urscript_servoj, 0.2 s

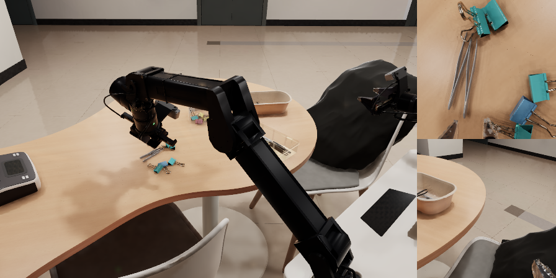R joints 7 2 0 -3 12 -2, 248 -315 132, 99 -9 -13, -8 -99 6, 88. L joints 7 141 135 -64 18 80, 557 330 68, 33 -26 -91, -92 -30 -25, 19. Camera -119 709 565, 63 -56 -53, -66 -75 0
servoj([0.1194, 0.0400, 0.0061, -0.0529, 0.2012, -0.0385]) # right
rq_move(0) # right
servoj([0.1161, 2.4675, 2.3551, -1.1189, 0.3082, 1.3950]) # left
rq_move(201) # left

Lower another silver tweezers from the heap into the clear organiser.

servoj([0.1355, 2.5029, 2.4044, -1.1393, 0.3341, 1.4647]) # left
rq_move(199) # left
